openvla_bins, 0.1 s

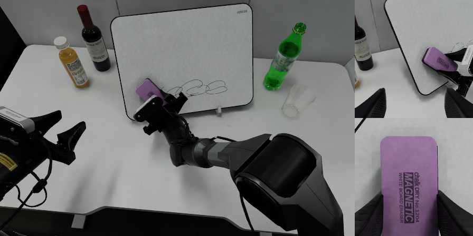R -59 -52 716, -37 -58 72, 73 -67 -16, 47. L -230 9 526, 41 -55 72, 90 37 -23, 57. Camera 685, 0 -52 -86

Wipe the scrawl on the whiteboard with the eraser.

128 127 128 128 128 128 4 128 128 128 128 128 128 145
